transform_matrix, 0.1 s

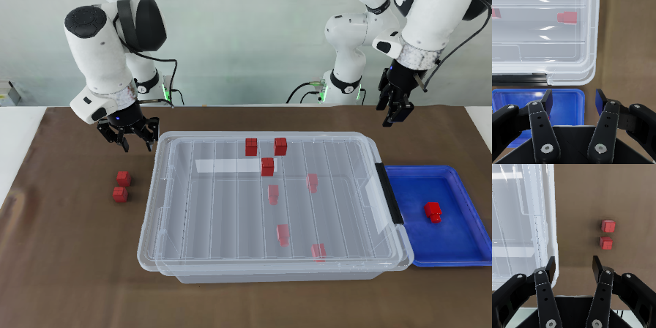R 529 -289 237, -1 2 -100, 2 -100 -2, 56. L 482 335 304, 0 0 -100, -100 0 0, 56. Camera 1062 -44 886, -59 4 -80, 2 100 3
right matrix: 1.000 0.016 -0.011 0.529 0.016 -1.000 0.016 -0.289 -0.011 -0.016 -1.000 0.237; gripper: 0.056
left matrix: -0.003 -1.000 0.001 0.482 -1.000 0.003 0.003 0.335 -0.003 -0.001 -1.000 0.304; gripper: 0.056

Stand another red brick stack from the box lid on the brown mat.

right matrix: 1.000 -0.017 -0.003 0.522 -0.017 -1.000 0.001 -0.247 -0.003 -0.001 -1.000 0.252
left matrix: -0.004 -1.000 0.001 0.482 -1.000 0.004 0.003 0.335 -0.003 -0.001 -1.000 0.304
